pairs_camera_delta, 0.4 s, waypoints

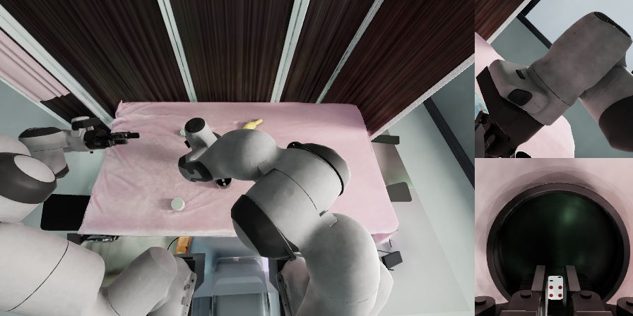R -143 24 918, -1 41 91, 78 -57 26, 9. L -404 -76 712, 100 -5 1, 3 34 -94, 85. Camera 877, 0 -42 -91

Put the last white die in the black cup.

R: position x=+26 y=-7 z=-86 rotation rx=-0.5 ry=+0.6 rz=+0.2 grip=-9 | L: position x=+0 y=+0 z=+0 rotation rx=+0.0 ry=-0.1 rz=+0.0 grip=-1
